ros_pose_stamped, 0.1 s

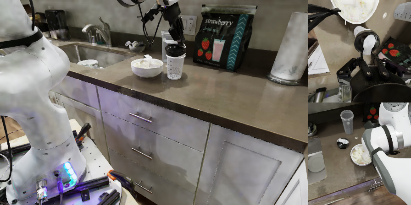R 597 55 184, 40 -17 -90, 82 51 27, 36. Camera -23 -498 352, 55 66 -51, 77 -64 0
pose: {position: {x: 0.5968, y: 0.0553, z: 0.1838}, orientation: {x: 0.493, y: 0.841, z: 0.030, w: 0.221}}
gripper: {position: 0.0356}

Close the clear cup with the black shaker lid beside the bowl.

pose: {position: {x: 0.6077, y: 0.0595, z: 0.1810}, orientation: {x: 0.490, y: 0.847, z: 0.000, w: 0.204}}
gripper: {position: 0.0002}
